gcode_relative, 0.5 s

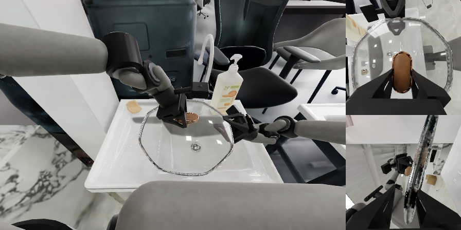R 349 -93 172, -3 89 45, 2 45 -89, 41. L 341 30 188, -4 -49 -87, -99 11 -2, 35. Base. Camera 65 58 500, 69 2 -72, 2 -100 0

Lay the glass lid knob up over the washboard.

T1 G91 G1 X-0.1 Y-15.5 Z-11.9 A-2.0 B-1.1 C0.5 S42.5
T2 G91 G1 X5.4 Y28.2 Z-0.6 A-0.8 B-0.9 C-0.7 S0.0
